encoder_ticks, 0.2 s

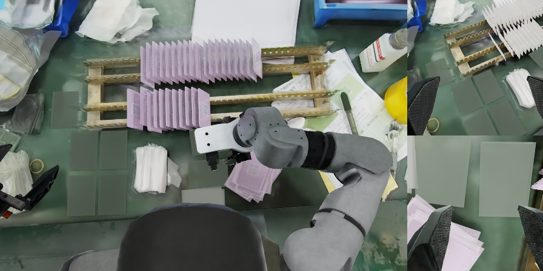R joints -63 -49 57 -35 19 72 55, 206 -52 53, -4 31 -95, 99 13 0, 59. L joints 32 62 95 -40 -59 83 -62, 169 264 233, 73 -36 -58, -43 -90 2, 82. Camera 105 -4 696, 19 -1 -98, -4 -100 0
1334,1490,2702,1648,2264,2869,2673,59,2407,2758,3131,1596,1378,2996,1342,82

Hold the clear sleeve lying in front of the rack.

1349,1507,2716,1662,2256,2871,2657,48,2452,2736,3088,1584,1330,2916,1400,82
